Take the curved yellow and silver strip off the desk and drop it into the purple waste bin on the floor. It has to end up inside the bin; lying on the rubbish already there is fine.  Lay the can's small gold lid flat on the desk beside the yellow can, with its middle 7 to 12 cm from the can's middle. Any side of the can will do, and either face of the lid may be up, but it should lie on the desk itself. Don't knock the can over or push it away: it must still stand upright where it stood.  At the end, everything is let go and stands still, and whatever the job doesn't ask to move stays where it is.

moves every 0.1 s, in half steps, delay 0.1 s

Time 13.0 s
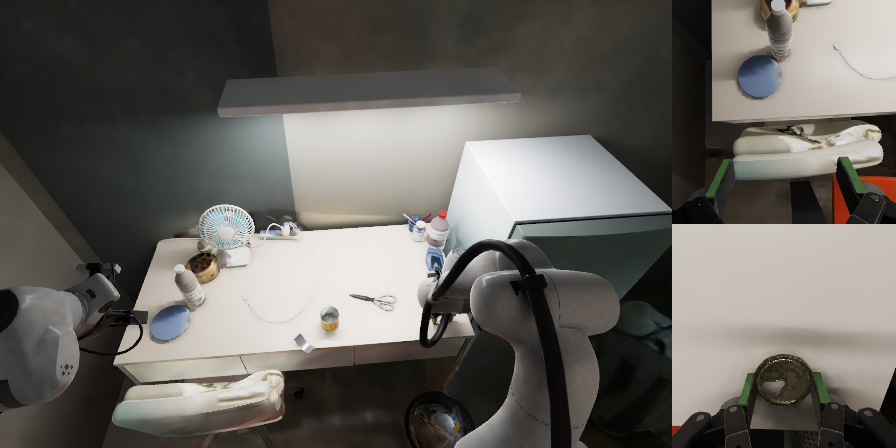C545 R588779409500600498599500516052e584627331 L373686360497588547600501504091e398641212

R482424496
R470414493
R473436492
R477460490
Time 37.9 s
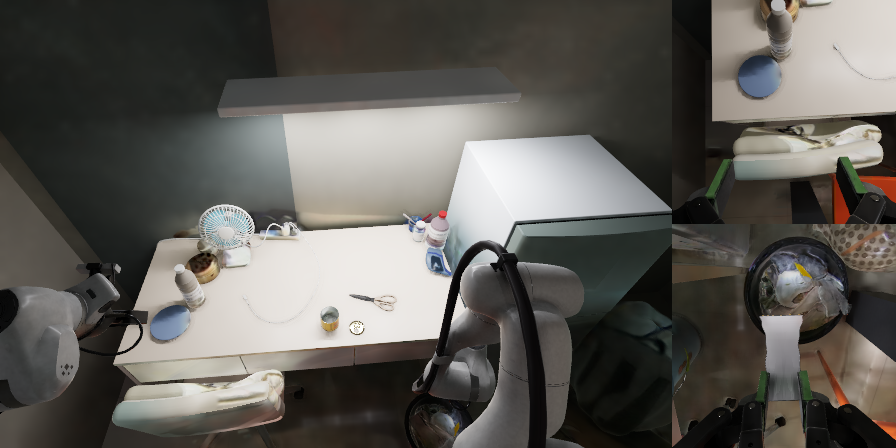C545 R591817366501600500516499401029e590650354 L373686360497588547600501504091e398641212

R496618500
R496600498
R494606495
R495612494
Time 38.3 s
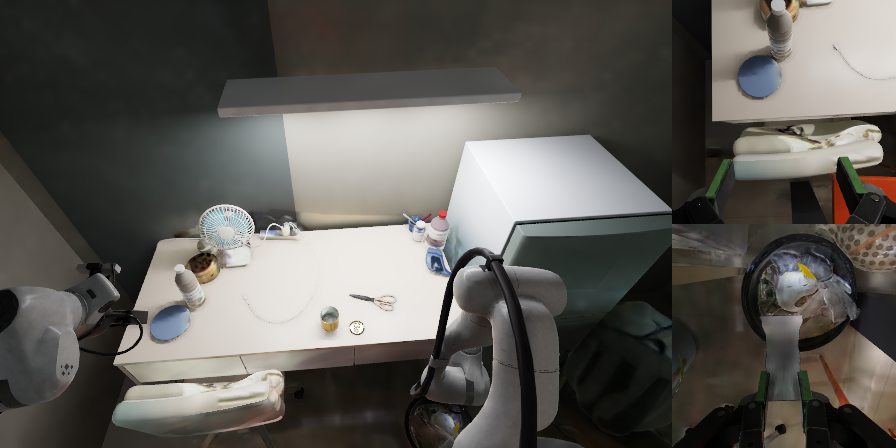C545 R592829367501600499516499401029e590662360 L373686360497588547600501504091e398641212

R494620495
R495600494
R493606491
R493610491
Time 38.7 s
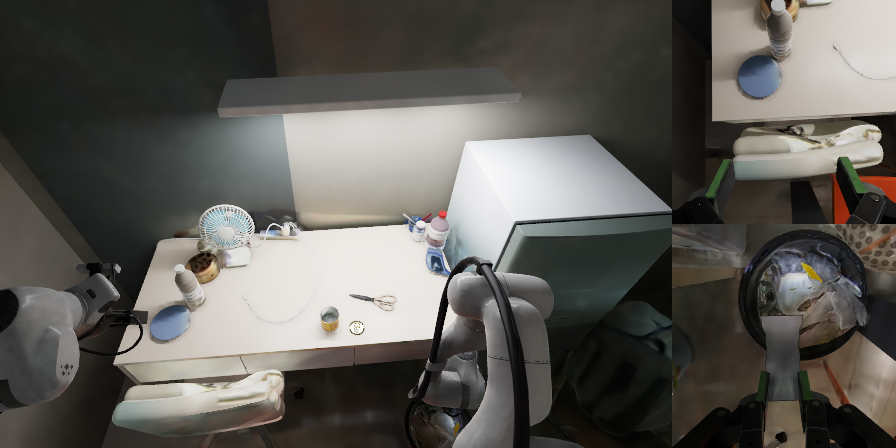C545 R592842368501600499516499401029e591675365 L373686360497588547600501504091e398641212

R493618491
R493626491
R493632491
R491620489
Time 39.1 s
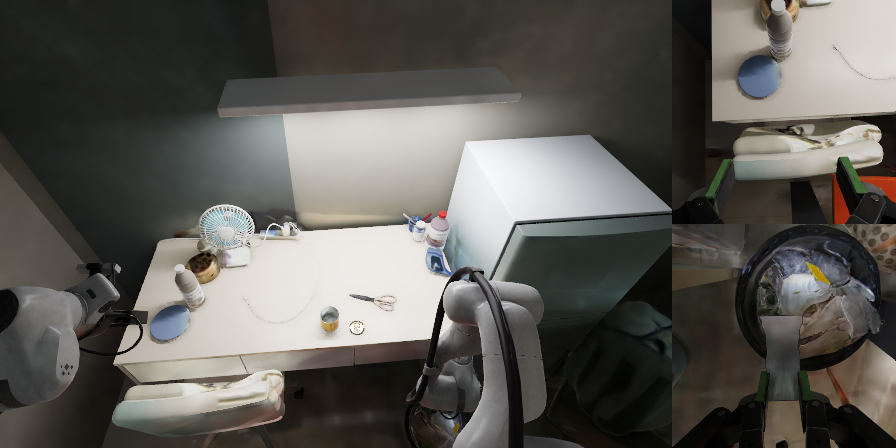C545 R592852369501600499516499401029e591686367 L373686360497588547600501504091e398641212

R491618489
R491610487
R489594487
R489586483
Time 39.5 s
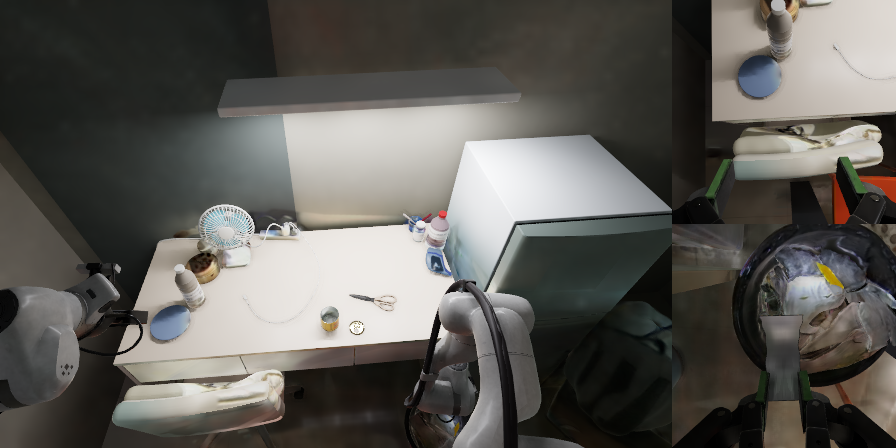C545 R592865371501600500516499401029e591698367 L373686360497588547600501504091e398641212

R490578481
R488572479
R488562475
R488556473
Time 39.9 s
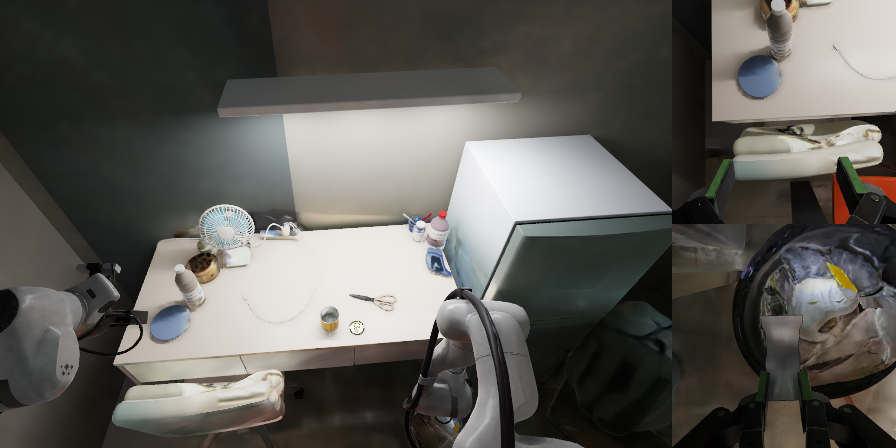C545 R592873373501600501516501401029e591706367 L373686360497588547600501504091e398641212

R488552471
R488550471
R488550471
R489544469
